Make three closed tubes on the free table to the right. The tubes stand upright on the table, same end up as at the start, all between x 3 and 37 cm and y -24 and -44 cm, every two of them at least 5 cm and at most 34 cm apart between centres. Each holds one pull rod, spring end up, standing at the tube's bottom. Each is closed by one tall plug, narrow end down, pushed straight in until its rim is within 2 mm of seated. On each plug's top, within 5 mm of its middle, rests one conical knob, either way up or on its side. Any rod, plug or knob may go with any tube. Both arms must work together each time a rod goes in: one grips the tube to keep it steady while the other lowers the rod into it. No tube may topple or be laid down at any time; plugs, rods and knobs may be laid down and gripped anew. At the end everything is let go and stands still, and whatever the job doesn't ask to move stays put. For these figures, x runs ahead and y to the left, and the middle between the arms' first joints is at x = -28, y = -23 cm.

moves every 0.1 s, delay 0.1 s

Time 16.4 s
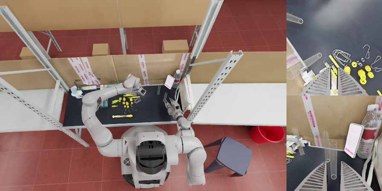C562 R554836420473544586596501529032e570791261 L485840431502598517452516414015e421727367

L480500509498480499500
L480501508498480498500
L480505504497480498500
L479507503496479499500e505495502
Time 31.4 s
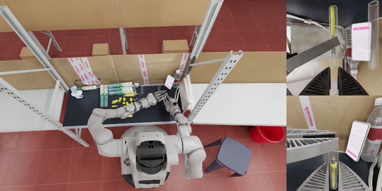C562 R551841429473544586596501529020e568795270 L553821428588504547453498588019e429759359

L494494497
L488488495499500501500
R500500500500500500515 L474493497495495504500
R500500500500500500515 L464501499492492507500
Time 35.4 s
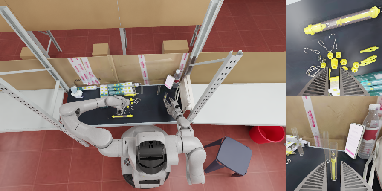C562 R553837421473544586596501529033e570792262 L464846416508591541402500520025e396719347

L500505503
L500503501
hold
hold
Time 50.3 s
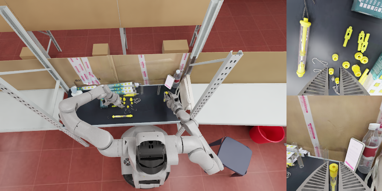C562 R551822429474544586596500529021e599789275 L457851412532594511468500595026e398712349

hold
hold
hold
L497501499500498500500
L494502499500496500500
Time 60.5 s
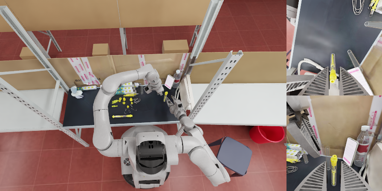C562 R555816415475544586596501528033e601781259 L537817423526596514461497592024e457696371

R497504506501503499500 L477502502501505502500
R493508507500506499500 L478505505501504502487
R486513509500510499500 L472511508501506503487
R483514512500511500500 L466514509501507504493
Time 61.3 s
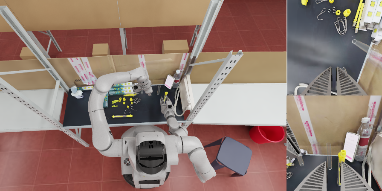C562 R545825418493544589600500508033e585790264 L515825426519597513476492597010e448694371

R489506508501508500500 L481509509500504502500
R492505517501507501500 L482510511500503502500
R492509525501508500500 L478515516501504502500
R488510529501509500500 L473519517501505502500
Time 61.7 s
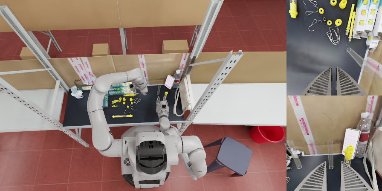C562 R540830422504544590600501495033e574794268 L506830431516598512482491598010e447696371

R492504521501506500500 L483513511500503501500
R495502520501503500500e477504516 L484513513500502501500
R499504522501502499500e479503516 L481517518501502502500
R499506523500502500500 L478521519501503502500
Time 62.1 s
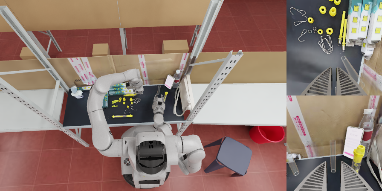C562 R537833430510544589599501488033e563797275 L497836436514598512487490599010e447699372

R501503517 L486515513
R502500513 L491515510
R502500509 L493516509500501501500
R501500508 L492517507
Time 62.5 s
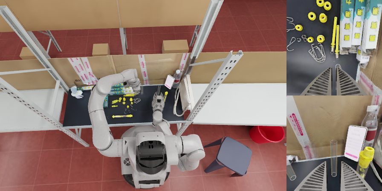C562 R537836435511544589599501487033e559798280 L491842442513598513490489599010e448704373

R501500507 L495514505
R501500506 L495511504499501501500
R501500505e494500502 L496508503
R500499503e494499501 L499507502
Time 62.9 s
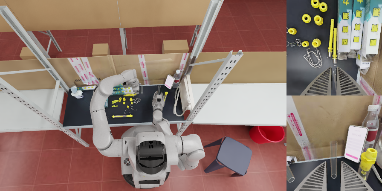C562 R537836437511544589599502487033e559798281 L489847444513598512491489599010e450709374

L500507501
L500508500
L499507500
L499507500
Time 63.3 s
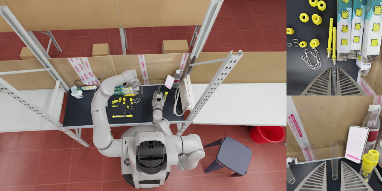C562 R537836438511544589599502487033e558798281 L489849445513599512491489599010e451711374

L499506500
L499504500
L499502500
hold
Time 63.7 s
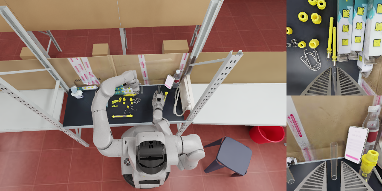C562 R537836438511544589599502487033e558798281 L490851445513599512491489599010e452713374

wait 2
R500501502 L500503500
R500502503 L500505500
R501502505 L500506500
R501499507 L500506500
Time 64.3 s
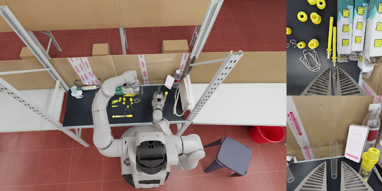C562 R537837438511545589599501487033e557798282 L490852445512599512491489599010e452713374

R502498508 L501506501
R502498508 L501506501
R501498507 L501505500
R501497507502501500500 L500504500
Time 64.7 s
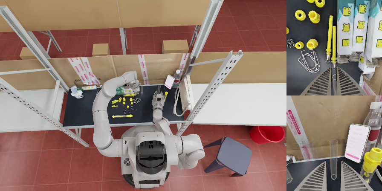C562 R537838439511545589599500487033e557798283 L490854445512599512491489599010e453715374

R501498508 L500504500
R501498508 L500504500
R500497508 L500504500
R501497508 L500504501
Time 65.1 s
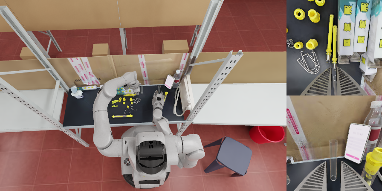C562 R538839441512544589599500486033e557798284 L490856445512599512491490599010e454717374

R501498509 L501504501
R502498509 L501504500
R501497507 L500503500
R501497507 L500503500
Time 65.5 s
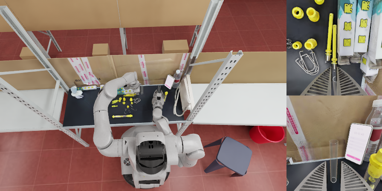C562 R538840443512544589599500487033e557799286 L490857445512599512491489599010e455718374

R501498508 L500504500
R501498509 L501504500
R501498509 L501504501
R501497507 L500503501
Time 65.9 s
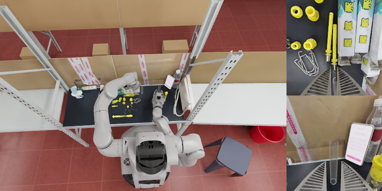C562 R538841445512544589599500487033e556799288 L490858446512599512491489599010e455719374

R501497507 L500503500
R500498507 L500503500
R500499508 L500503500
R500498506
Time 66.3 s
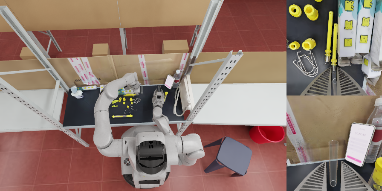C562 R538841447512544589599499487033e556799289 L490859446512599512491489599010e456720374

R500497504
R500496503
R500497503
R500497503
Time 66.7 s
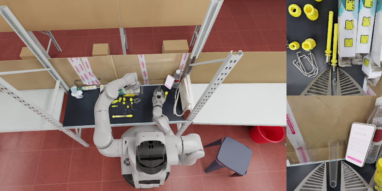C562 R539841447512544589599500486033e556799290 L490860446512599512491489599010e456721374

R500497502
R500498501
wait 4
R500500501
R500500501500500500482 L500500500501500500496
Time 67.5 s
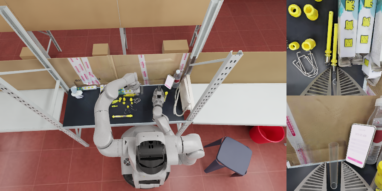C562 R538841448512543589599501486033e556799290 L490860446512599512491489599010e456721374

R500501500499500500482
R500501500499500500491
hold
hold
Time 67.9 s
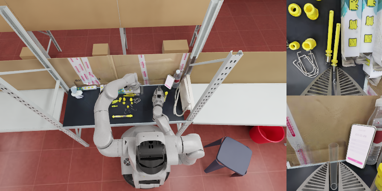C562 R538840448512543589599501486020e556799290 L491860445512599512492489599008e456720374

hold
R500494499500500500506 L499491499
R500486499 L499483498
R497493489500495500500 L502473496501499494500
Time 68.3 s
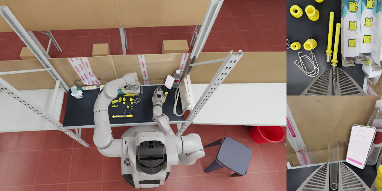C562 R538839448512543589599501486020e557799290 L490858445512599512491489599008e453718374

R494505478500489500500 L506468493502499488500
R495509473499485499500 L507465491503498484500
R495503475499483499500 L511465490504497481500
R495500476499482499500 L512466489504496480500
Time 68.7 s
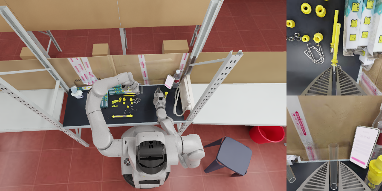C562 R536838442497543590600502502020e567799284 L493847442528595516488487598008e438709372

R495500476499481499500 L513466489503496479500
R499501474500484499500 L515465490503497479500
R503501472500488499500 L517466490504497479500
R502507479500493500500 L519466491504496479500
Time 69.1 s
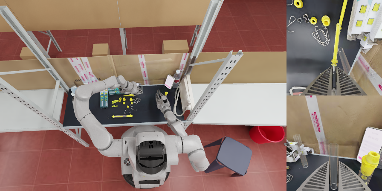C562 R535837433477543587597501525020e582796278 L499834437552583523480486597008e418707365

R501513488499497500500 L520467491503496479500
R501510495 L512480494502498487500
R500506498 L513482494502498488500
R499505498 L520475494503497484500
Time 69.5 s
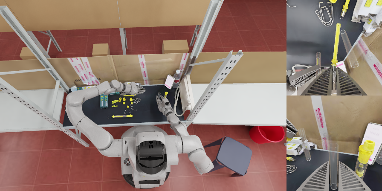C562 R536840429474544586596501529020e587794275 L506823435568567529472486595008e407710358

R498504498 L515481494502498488500
R498502498 L516481494502498488500
R497502498 L522474495503498484500
R497502498 L517481494502498487500e491518493
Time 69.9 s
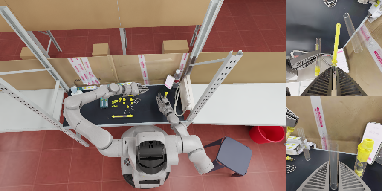C562 R536840429474544586596501529020e587794275 L513814434578553535467487594008e402714355

R497502498 L517483494501498487500e493521494
R497502498 L522479492502498483500
R498501498 L516486492501498488500
R499501498 L516486493502498487500
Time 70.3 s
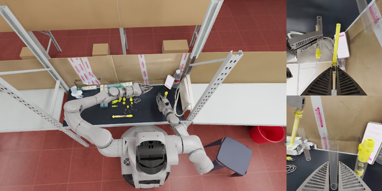C562 R536840429474544586596501529020e587794275 L520805432585535539462491592008e400722353

R499501498 L522477494503498483500
L517487492502499488500
L515491492501499489500
L517487494502498488500
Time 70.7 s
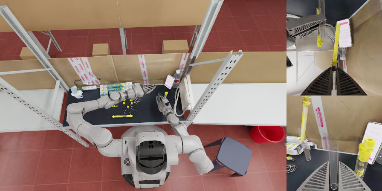C562 R536840429473544586596501529020e587794275 L527799431589518542458494591008e402730353

L518489492502498487500
L511495493501499493500
L509497493501500494500
L509493495501499493500
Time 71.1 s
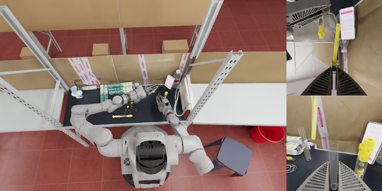C562 R536840429473544586596501529020e587794275 L532795430589506545455497589008e405737354

L510494495501499493500
L509495495501500494500
L507496496501500495500
L506497496501500496500
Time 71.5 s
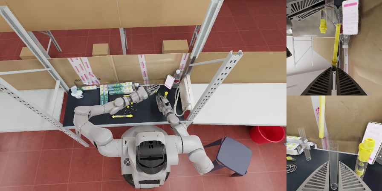C562 R536840429473544586596501529020e587794275 L535793429589498546454499589008e408742355

L506496496501500496500
L506496496501499496500
L506496496501499496500
L504497497501500497500
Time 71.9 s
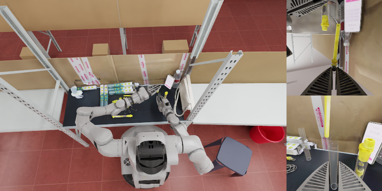C562 R536840429473544586596501529020e587794275 L537792428588492547453501588008e410745355

L502498498
L501498498
L501498498
L501498498
